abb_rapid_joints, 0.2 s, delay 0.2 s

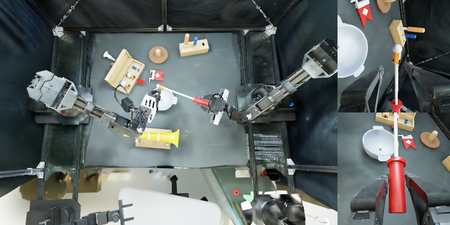R joints 37 -22 60 -81 54 105, -23 -158 161, 40 78 -47, 91 -33 24, 21. L joints -25 17 10 -119 -81 -26, 5 27 181, 81 -30 -50, 47 -17 87, 35. Camera -266 -8 1058, 21 -1 -98, -1 -100 1
T_ROB_R: MoveAbsJ [37.0,-21.6,60.5,-80.8,54.2,104.7], vmax, fine, tool0;
T_ROB_R: g_MoveTo 21.4;
T_ROB_L: MoveAbsJ [-24.8,16.9,10.2,-119.1,-81.4,-25.6], vmax, fine, tool0;
T_ROB_L: g_MoveTo 34.9;

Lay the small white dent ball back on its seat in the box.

T_ROB_R: g_MoveTo 0.0;
T_ROB_L: MoveAbsJ [-22.7,17.1,11.2,-118.0,-79.0,-24.9], vmax, fine, tool0;
T_ROB_L: g_MoveTo 33.7;
